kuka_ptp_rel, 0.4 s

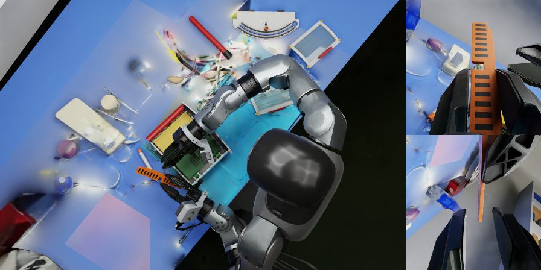R joints -70 -38 63 -4 -64 -16 8, 276 104 156, 23 91 -34, -47 42 78, 23. L joints 11 37 -35 -24 -38 -38 26, 249 140 130, 100 -2 5, -4 -87 50, 23. Camera 130 154 1206, 10 -15 -98, -84 -55 0

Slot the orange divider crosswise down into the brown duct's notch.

R: PTP_REL {A1 -0.17, A2 0.00, A3 0.00, A4 -0.05, A5 0.43, A6 0.00, A7 0.52}
R: GRIP(21.3)
L: GRIP(0.0)
